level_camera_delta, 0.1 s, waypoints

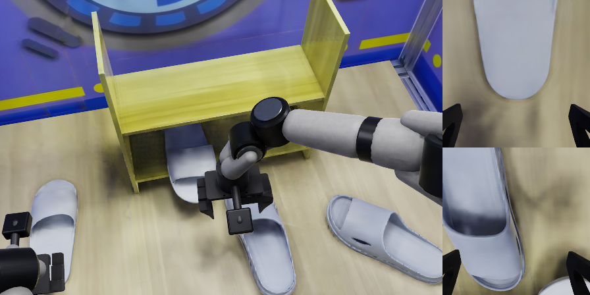R 29 819 392, 8 98 -16, -99 6 -11, 89. L -349 860 274, -4 95 30, 99 -1 14, 89. Camera 941, 0 84 55, 100 0 0

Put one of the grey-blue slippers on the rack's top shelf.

R516508483482469502501 L501501500500500500501
